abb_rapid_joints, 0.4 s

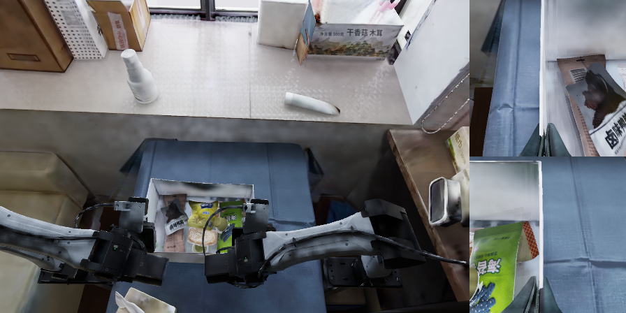R joints 95 106 79 -72 49 101, 98 -80 12, 76 -4 -65, -3 -100 2, 3. L joints -99 77 50 -73 -48 -101, 96 205 13, 75 -1 -66, -3 -100 -2, 4. Camera -150 -23 739, 53 -1 -85, 1 -100 2
T_ROB_R: MoveAbsJ [95.3,105.9,79.3,-72.4,48.5,100.6], vmax, fine, tool0;
T_ROB_R: g_MoveTo 3.4;
T_ROB_L: MoveAbsJ [-98.9,77.2,50.4,-72.5,-47.9,-101.0], vmax, fine, tool0;
T_ROB_L: g_MoveTo 3.5;

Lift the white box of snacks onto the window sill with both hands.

T_ROB_R: MoveAbsJ [93.6,103.7,78.8,-71.2,49.0,97.6], vmax, fine, tool0;
T_ROB_R: g_MoveTo 0.0;
T_ROB_L: MoveAbsJ [-95.3,75.3,51.0,-70.2,-48.9,-95.1], vmax, fine, tool0;
T_ROB_L: g_MoveTo 0.0;
